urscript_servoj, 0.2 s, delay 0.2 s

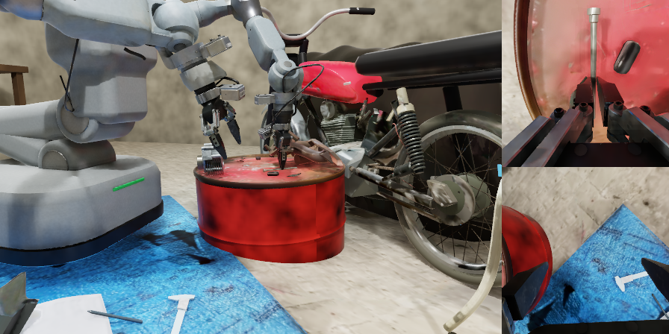R joints 0 26 -45 119 138 -29 61, 451 -177 148, 34 20 -92, 0 -98 -21, 101. L joints 137 67 -62 -84 -15 -9 47, 488 201 44, -1 8 -100, -55 83 7, 7. Camera 723 -948 267, -28 94 -19, 96 29 0
servoj([0.0011, 0.4557, -0.7938, 2.0703, 2.4136, -0.4977, 1.0566]) # right
rq_move(1) # right
servoj([2.3824, 1.1682, -1.0856, -1.4737, -0.2630, -0.1531, 0.8137]) # left
rq_move(238) # left

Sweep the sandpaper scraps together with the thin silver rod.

rq_move(0) # right
servoj([2.5151, 1.3062, -1.1546, -1.1800, -0.3807, -0.1654, 0.9014]) # left
rq_move(255) # left
